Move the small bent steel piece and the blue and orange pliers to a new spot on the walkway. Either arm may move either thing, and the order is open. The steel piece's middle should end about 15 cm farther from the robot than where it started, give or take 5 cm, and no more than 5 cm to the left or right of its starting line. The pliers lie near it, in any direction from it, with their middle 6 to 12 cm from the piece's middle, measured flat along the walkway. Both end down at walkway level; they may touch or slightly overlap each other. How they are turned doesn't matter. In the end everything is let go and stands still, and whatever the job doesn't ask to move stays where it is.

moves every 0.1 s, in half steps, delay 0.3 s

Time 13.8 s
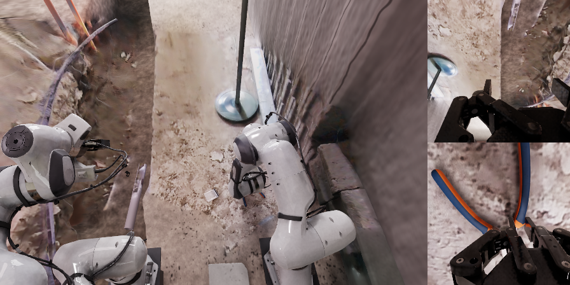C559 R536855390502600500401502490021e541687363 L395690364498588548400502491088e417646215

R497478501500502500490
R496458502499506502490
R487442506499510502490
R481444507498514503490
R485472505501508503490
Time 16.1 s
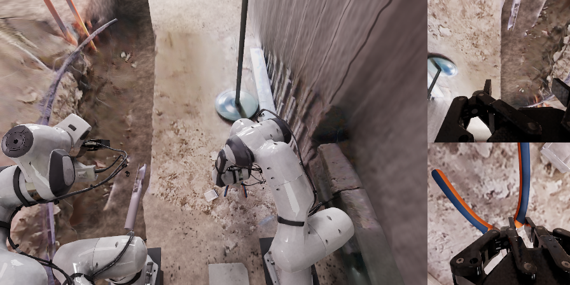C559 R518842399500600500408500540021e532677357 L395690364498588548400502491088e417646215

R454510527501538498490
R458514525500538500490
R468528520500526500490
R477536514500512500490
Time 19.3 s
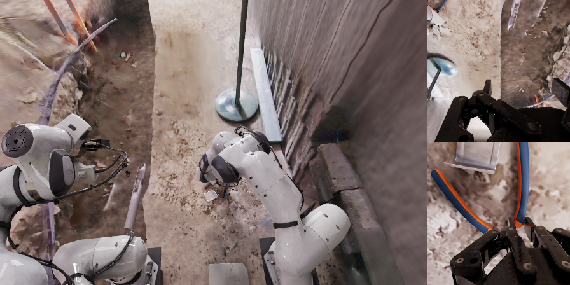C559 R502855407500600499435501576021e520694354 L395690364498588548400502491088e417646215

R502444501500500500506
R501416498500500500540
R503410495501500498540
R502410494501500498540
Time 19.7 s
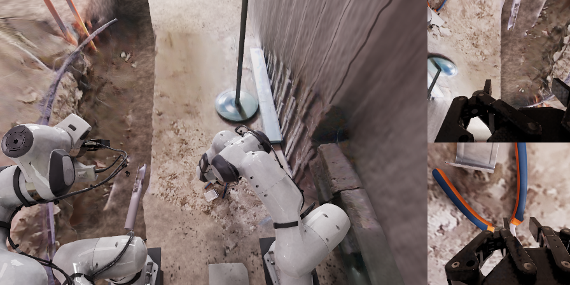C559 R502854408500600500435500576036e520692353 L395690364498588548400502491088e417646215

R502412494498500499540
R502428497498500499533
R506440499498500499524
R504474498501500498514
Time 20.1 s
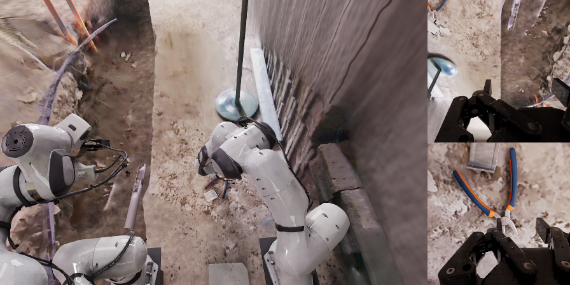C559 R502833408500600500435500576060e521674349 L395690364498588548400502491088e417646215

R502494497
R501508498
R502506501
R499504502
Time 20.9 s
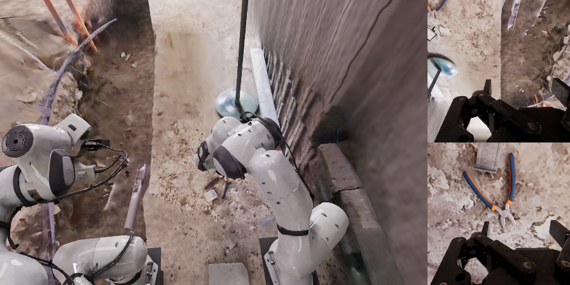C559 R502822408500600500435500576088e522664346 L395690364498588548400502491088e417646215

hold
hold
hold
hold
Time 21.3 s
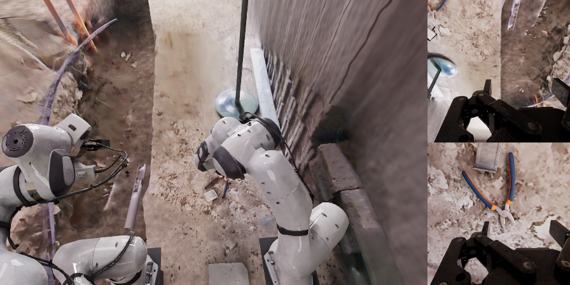C559 R502823408501600500435500576088e522665346 L395690364498588548400502491088e417646215

hold
hold
hold
hold
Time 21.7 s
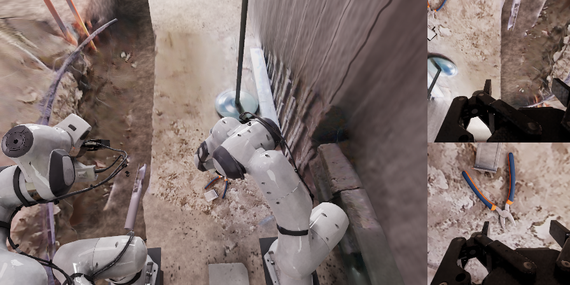C559 R502823408501600500435500576088e522665346 L395690364498588548400502491088e417646215

hold
hold
hold
hold
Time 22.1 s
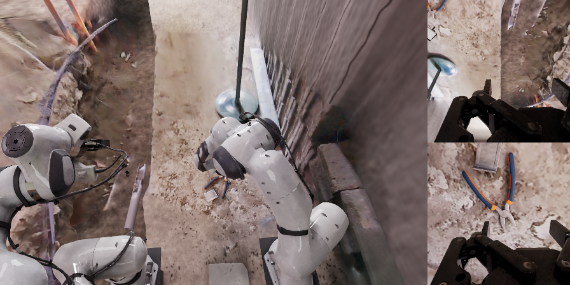C559 R502823408501600500435500576088e522665346 L395690364498588548400502491088e417646215

done
